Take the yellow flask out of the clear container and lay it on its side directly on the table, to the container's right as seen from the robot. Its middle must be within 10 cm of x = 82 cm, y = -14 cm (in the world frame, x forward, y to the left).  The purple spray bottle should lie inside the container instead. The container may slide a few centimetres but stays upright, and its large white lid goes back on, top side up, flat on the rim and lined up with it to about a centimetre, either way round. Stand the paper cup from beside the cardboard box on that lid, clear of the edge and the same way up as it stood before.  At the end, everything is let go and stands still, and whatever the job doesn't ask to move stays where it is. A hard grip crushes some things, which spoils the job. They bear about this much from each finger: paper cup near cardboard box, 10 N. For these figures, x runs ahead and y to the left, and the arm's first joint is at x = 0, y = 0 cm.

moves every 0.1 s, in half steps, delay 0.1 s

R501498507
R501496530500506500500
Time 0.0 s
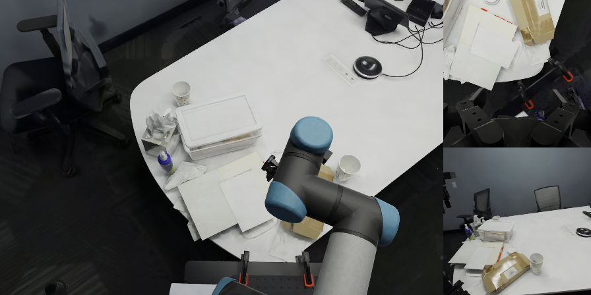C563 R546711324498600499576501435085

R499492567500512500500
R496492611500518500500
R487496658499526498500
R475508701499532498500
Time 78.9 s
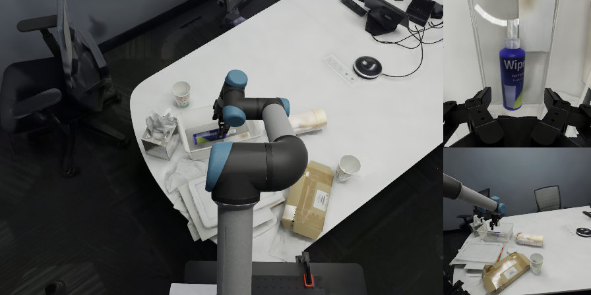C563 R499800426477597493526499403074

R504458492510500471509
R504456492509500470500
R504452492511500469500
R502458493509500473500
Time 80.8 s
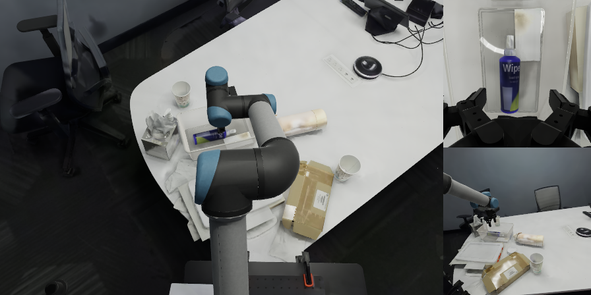C563 R500791424500600500526500403085

R559506446
R580508421501496502500
R598512395501494502500
R611514369502492503500
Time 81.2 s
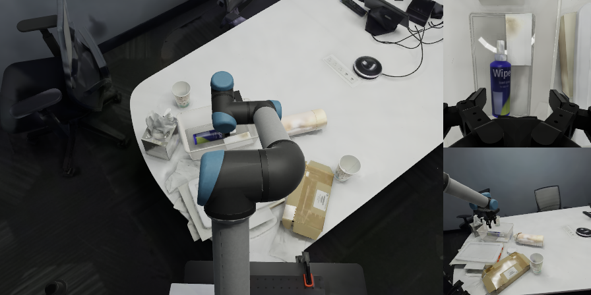C563 R506791418500600500527500404085

R618514343504492502500
R619516319504490502500
R613514298504490502500
R605514284504490502500
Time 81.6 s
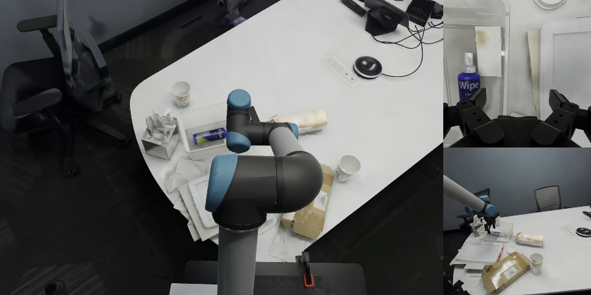C563 R519793400499600501530501405085

R590514276504490502500
R577512276504492502500
R561512281504492502500
R546510298503492500500
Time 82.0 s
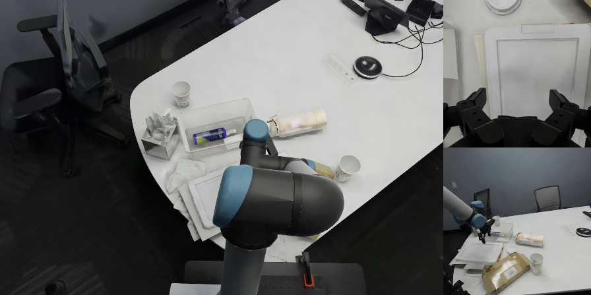C563 R532795370498600503535503406085

R534508320503494500500
R523506352
R514504392
R508502430
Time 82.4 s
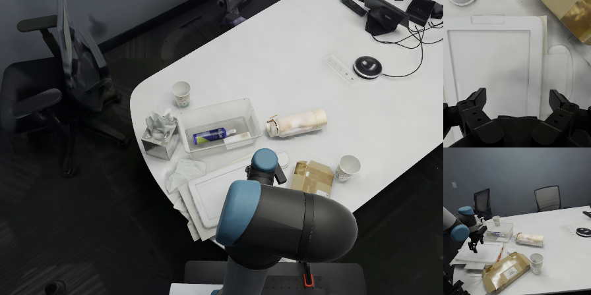C563 R535796351498600503537504407085

R505502461
R504500482
R504500492
hold
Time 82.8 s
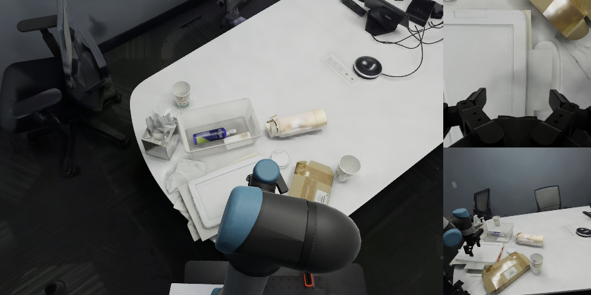C563 R536796345498600504537504407085

hold
hold
hold
hold
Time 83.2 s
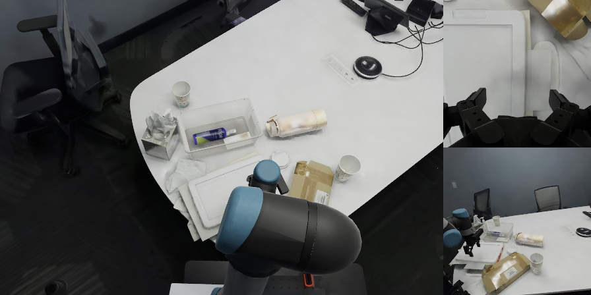C563 R536796344498600504537504407085

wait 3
R498514501500498500468
R498526501500498500468
R498536501500498500468
R497544500
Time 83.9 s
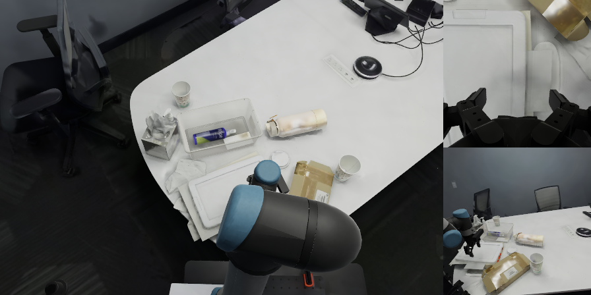C563 R536797345498600504537505407081

R498548497500500500475
R498550497498500501475
R498550497498500501486
R498552497498500501485
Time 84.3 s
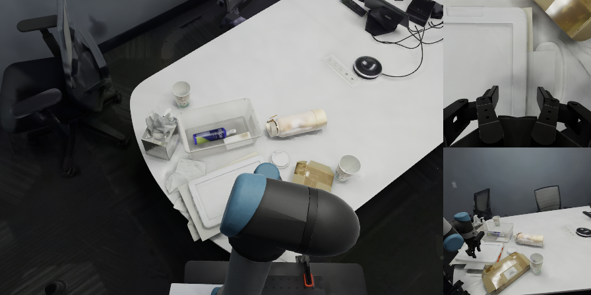C563 R536802345498600504538505407053

R498552497500500500485
R499552498500500500492
R499546498
R498540497
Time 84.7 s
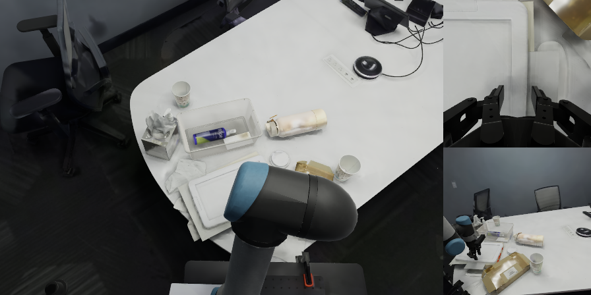C563 R536808345498600504538505407038

R498534497
R499530498
R499522498
R499516498
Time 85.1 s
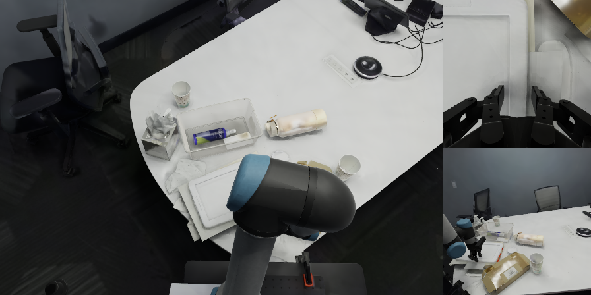C563 R536812345498600504538505407038

R498510501
R498506501
R498504501500500500462
R498502501500500500462
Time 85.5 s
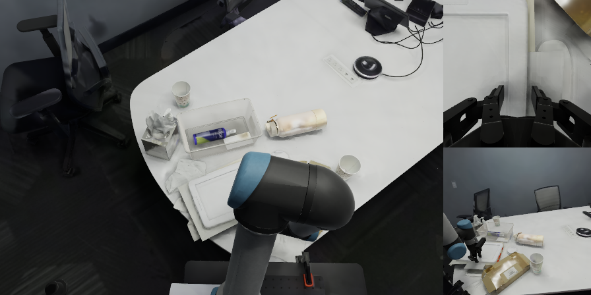C563 R536813345498600504538505407038

R498502501500500500462
hold
R500500500500500500469
R499500498500500500472
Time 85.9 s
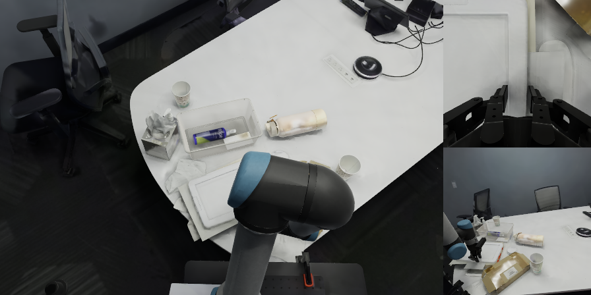C563 R536813345498600504538505407028

R499500498500500500473
R499500498500500500473
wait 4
R500488497
R500476497
R499464498
R500456500
R501452502
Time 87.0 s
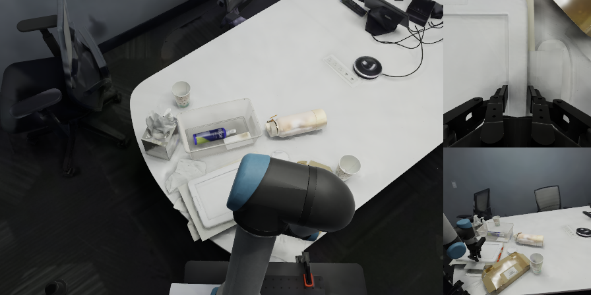C563 R536811344498600504538505407027

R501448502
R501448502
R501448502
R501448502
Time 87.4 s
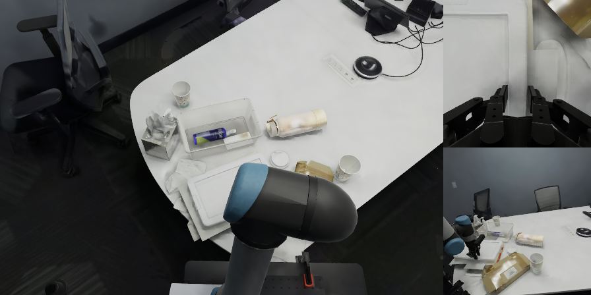C563 R536806344498600504538505407027

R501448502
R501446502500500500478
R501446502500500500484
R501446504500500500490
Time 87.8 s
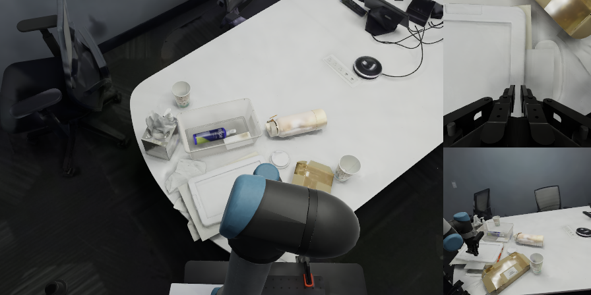C563 R536800344498600504538504407007

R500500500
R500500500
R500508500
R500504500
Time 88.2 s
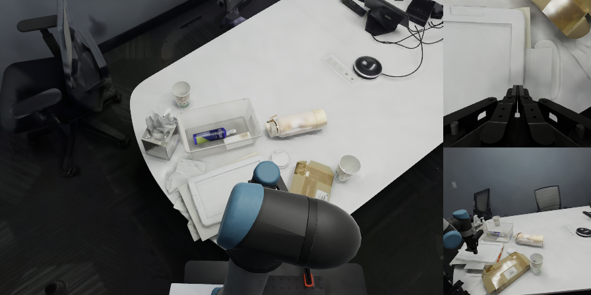C563 R536798344498600504538504407001

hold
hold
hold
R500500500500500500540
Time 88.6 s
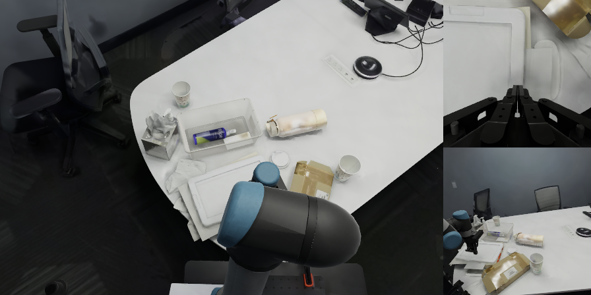C563 R536798344498600504538505407001

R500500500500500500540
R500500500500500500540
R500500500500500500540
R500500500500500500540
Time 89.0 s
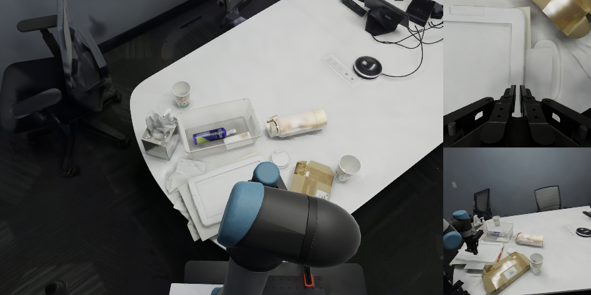C563 R536798344498600504538505407015

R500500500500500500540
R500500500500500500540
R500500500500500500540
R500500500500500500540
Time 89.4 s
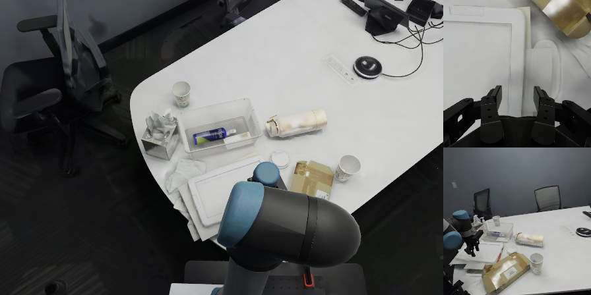C563 R536798344498600504538505407049

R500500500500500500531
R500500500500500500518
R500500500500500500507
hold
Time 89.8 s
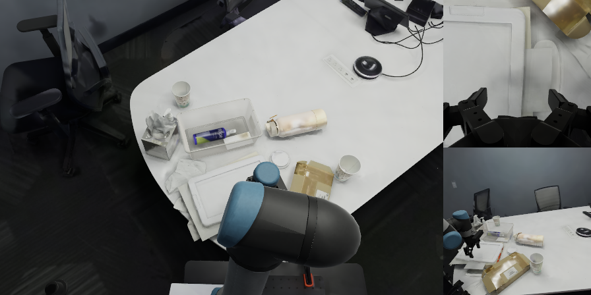C563 R536798344498600504538505407084

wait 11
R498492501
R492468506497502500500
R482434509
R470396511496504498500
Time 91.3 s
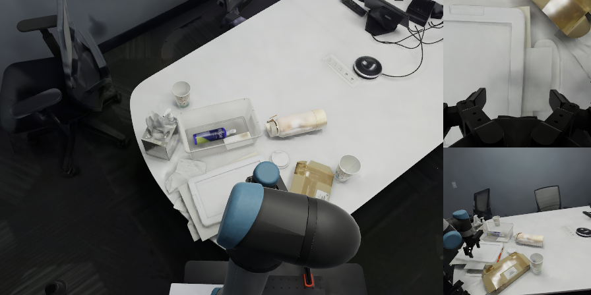C563 R535796344497600503537504407085

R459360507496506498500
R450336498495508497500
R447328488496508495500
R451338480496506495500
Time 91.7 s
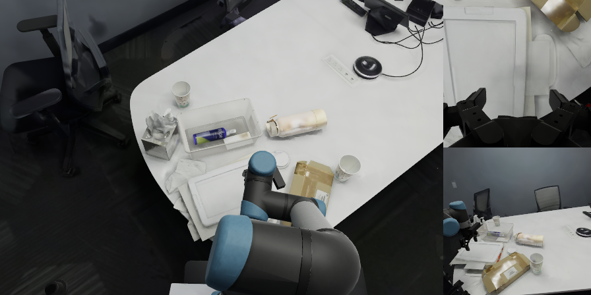C563 R530780344498600501535501406085

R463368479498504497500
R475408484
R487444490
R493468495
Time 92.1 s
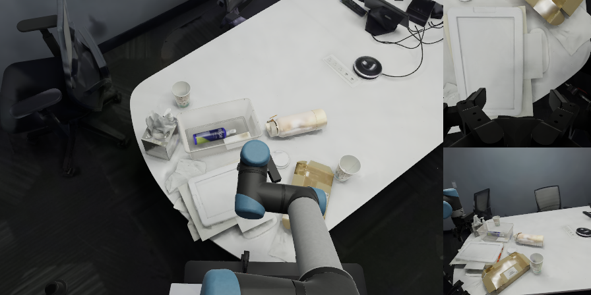C563 R526767342499600500533500406085

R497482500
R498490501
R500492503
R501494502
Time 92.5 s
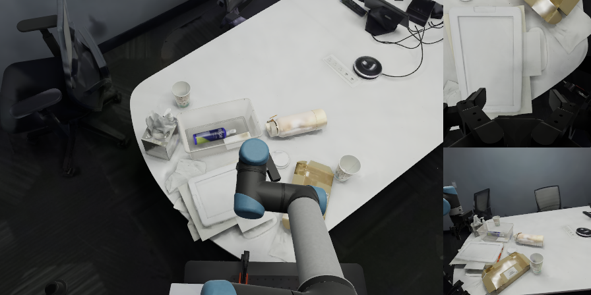C563 R525764342499600500533500406085

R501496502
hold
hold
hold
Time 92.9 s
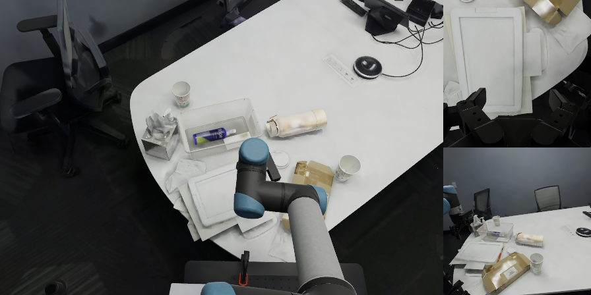C563 R525764342500600500533500406085

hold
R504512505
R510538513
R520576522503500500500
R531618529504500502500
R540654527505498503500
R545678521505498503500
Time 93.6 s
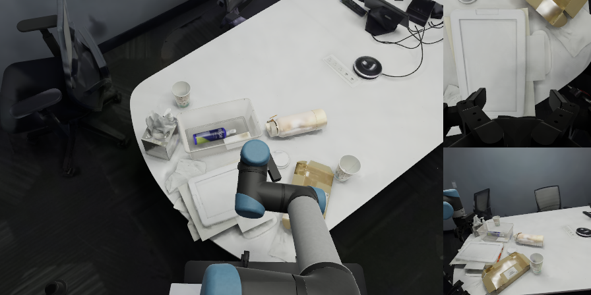C563 R527773345500600502533502406085

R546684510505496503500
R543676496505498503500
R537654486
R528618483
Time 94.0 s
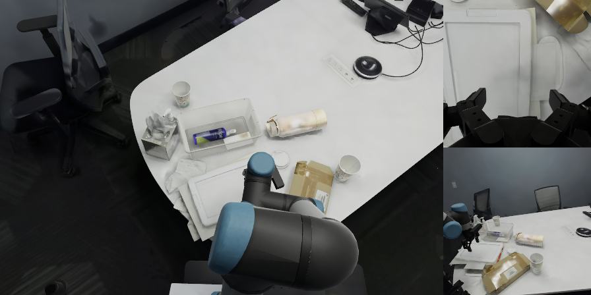C563 R532792347499600504534504406085

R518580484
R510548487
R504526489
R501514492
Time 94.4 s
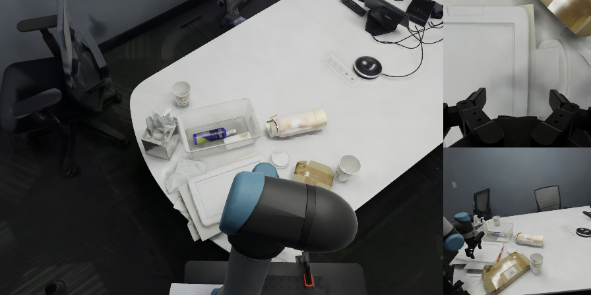C563 R535802346498600505535505406085

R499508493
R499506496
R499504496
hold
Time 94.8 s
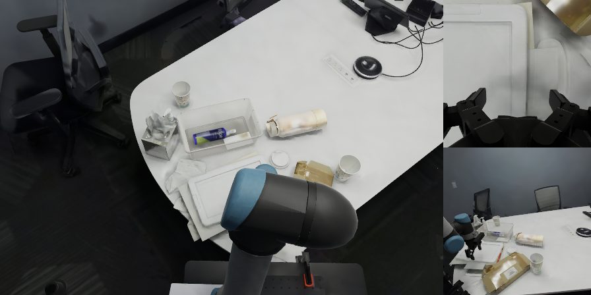C563 R535804345498600505534505406085

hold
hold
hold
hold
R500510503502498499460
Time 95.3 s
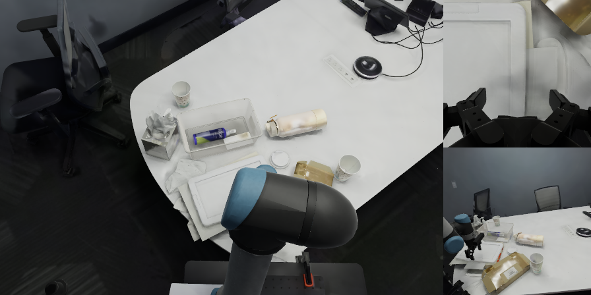C563 R535804345498600504534505406085

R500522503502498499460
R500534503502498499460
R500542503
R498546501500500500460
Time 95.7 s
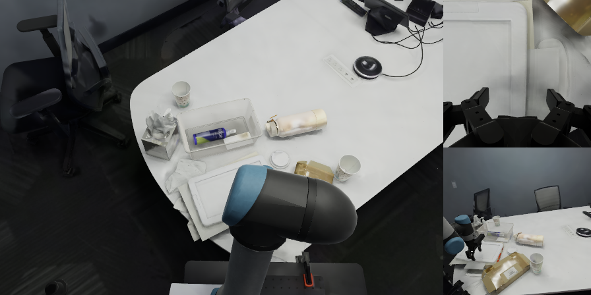C563 R535806345498600505535506406071

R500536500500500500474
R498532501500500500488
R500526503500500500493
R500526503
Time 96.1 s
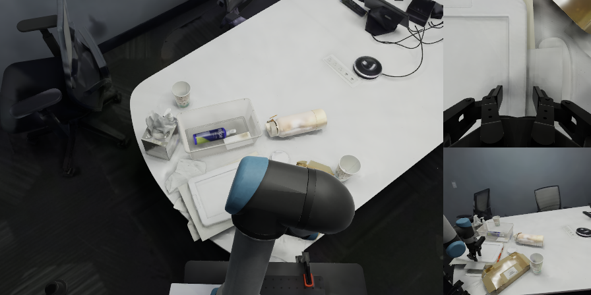C563 R535811345498600505535505406038

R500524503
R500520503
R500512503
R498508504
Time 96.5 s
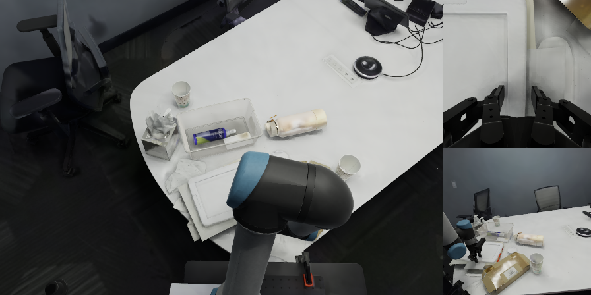C563 R535814345498600505535505406038

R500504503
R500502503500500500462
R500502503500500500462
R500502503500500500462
